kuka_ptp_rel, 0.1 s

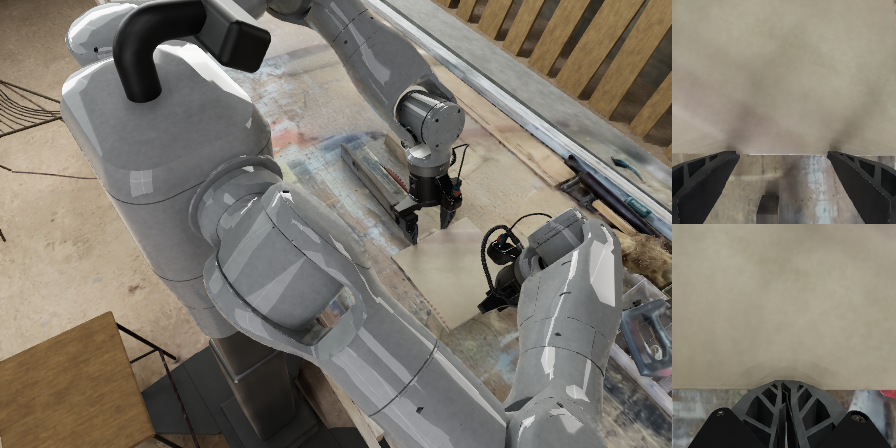R joints -54 -23 41 -103 2 29 71, 366 -271 84, 2 24 -97, 100 -9 0, 0. L joints -9 -81 35 -86 -73 37 -24, 379 -82 87, -2 -26 -96, -100 8 0, 69. Camera -105 -416 840, 36 49 -79, 81 -59 1

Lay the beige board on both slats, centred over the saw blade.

R: PTP_REL {A1 1.85, A2 -3.26, A3 -1.32, A4 0.70, A5 -1.69, A6 2.46, A7 0.74}
L: PTP_REL {A1 -0.95, A2 2.15, A3 1.40, A4 -0.42, A5 1.55, A6 -1.55, A7 -1.70}
L: GRIP(69.8)
